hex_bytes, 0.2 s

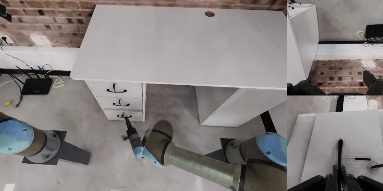R -139 1124 418, -38 23 90, -9 -97 21, 8. L -532 331 511, 1 87 49, -100 -1 3, 88. Camera 560, 0 87 49, 100 0 0

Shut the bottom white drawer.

7D2813852800800800F54800800800800800800000
